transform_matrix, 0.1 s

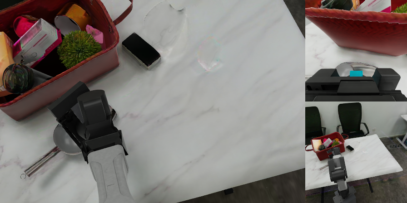R 344 -65 49, 71 14 -68, 17 -99 -3, 36. Camera 1 -33 959, 31 -22 -93, -58 -81 0
matrix: 0.679 0.168 0.715 0.344 0.093 -0.985 0.143 -0.065 0.728 -0.031 -0.685 0.049; gripper: 0.036

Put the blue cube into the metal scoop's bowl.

matrix: 0.648 0.169 0.743 0.352 0.104 -0.986 0.133 -0.067 0.755 -0.008 -0.656 0.040; gripper: 0.000
